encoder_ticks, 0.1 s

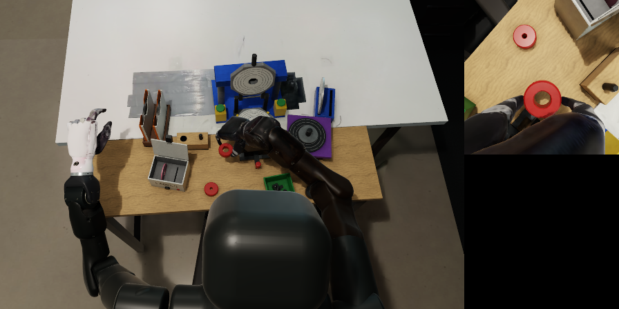R joints -67 -9 44 20 -38 4 61, 466 72 96, -22 17 -96, 66 75 -2, 43, tips -19 78 183, -19 136 191, -27 87 128, -44 92 126, -64 97 121. L joints -16 31 25 -12 38 -2 -16, 479 395 241, 83 -35 -44, 54 25 80, 30, tips -2 101 164, -4 155 169, 13 111 115, 30 104 112, 46 110 111. Camera -16 42 1180, 40 1 -92, 5 -100 1
1281,1943,2548,2275,1621,2093,2741,43,-19,78,183,-19,136,191,-27,87,128,-44,92,126,-64,97,121,1869,2404,2333,1909,2481,2025,1865,30,-2,101,164,-4,155,169,13,111,115,30,104,112,46,110,111

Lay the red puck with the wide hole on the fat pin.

1218,1871,2546,2301,1668,2097,2757,0,-19,78,183,-19,136,191,-27,87,128,-44,92,126,-64,97,121,1869,2404,2333,1909,2481,2025,1865,34,-2,102,164,-4,154,169,13,111,115,30,104,112,46,110,111
